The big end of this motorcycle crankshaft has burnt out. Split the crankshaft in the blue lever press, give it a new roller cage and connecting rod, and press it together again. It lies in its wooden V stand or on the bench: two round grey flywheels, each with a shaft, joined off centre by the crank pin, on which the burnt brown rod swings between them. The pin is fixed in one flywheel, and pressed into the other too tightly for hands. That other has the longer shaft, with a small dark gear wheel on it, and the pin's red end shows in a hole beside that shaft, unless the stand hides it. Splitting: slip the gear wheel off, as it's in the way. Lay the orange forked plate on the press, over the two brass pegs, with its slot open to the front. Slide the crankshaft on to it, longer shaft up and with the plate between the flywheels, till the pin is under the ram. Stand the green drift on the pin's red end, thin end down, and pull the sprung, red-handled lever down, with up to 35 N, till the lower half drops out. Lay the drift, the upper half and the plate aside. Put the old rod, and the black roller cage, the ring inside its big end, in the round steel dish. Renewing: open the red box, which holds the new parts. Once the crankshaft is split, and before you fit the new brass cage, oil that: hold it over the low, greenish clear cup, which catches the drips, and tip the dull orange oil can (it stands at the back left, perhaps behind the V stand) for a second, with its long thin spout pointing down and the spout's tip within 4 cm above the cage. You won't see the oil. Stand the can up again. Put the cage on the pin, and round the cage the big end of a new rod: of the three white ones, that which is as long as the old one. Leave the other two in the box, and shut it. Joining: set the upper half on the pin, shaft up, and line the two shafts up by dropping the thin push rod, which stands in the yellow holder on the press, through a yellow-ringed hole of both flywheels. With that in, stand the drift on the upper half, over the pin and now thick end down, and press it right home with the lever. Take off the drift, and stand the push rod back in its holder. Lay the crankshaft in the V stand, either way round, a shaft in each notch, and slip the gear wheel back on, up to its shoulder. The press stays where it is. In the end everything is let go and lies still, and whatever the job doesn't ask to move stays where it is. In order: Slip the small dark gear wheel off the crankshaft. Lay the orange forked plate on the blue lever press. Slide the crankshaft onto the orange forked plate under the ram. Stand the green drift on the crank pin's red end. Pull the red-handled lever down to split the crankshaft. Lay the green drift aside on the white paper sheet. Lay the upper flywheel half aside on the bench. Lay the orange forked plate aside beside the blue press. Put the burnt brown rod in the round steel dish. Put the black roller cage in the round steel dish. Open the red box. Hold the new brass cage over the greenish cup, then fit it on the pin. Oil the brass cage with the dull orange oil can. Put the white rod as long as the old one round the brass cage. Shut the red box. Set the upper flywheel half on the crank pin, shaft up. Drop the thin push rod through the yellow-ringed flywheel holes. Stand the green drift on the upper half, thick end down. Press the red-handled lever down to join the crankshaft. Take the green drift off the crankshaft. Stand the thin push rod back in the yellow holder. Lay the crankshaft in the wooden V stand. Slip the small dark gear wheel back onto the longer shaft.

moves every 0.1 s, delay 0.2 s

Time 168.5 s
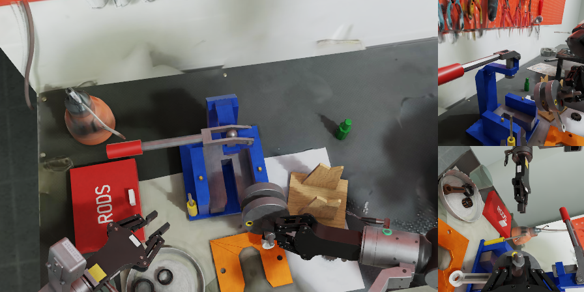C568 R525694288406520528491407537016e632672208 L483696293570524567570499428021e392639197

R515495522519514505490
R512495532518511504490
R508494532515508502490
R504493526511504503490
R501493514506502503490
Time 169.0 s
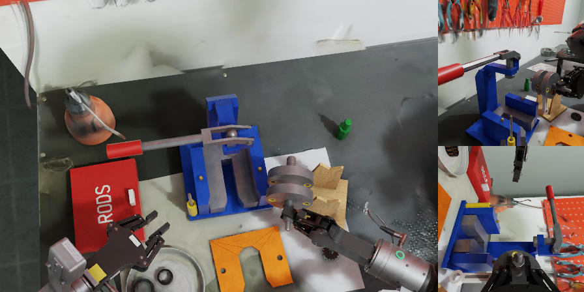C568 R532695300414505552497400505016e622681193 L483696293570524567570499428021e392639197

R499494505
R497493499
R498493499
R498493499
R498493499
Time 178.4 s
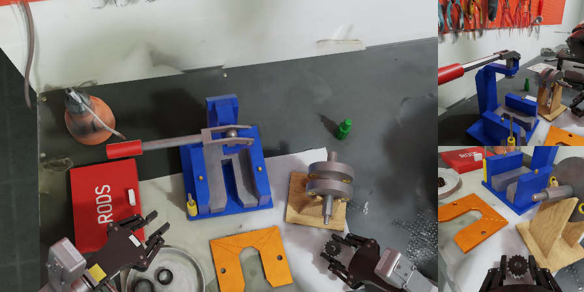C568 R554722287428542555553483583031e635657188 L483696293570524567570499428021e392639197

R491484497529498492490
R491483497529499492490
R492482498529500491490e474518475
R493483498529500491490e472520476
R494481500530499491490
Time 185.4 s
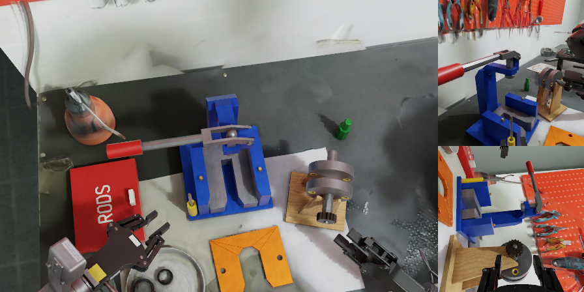C568 R557700288424486563517401498045e619673177 L483696293570524567570499428021e392639197

hold
hold
hold
hold
hold
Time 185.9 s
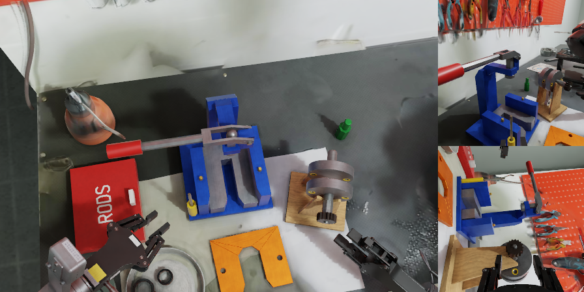C568 R557700288424486563517401498045e619673177 L483696293570524567570499428021e392639197

done
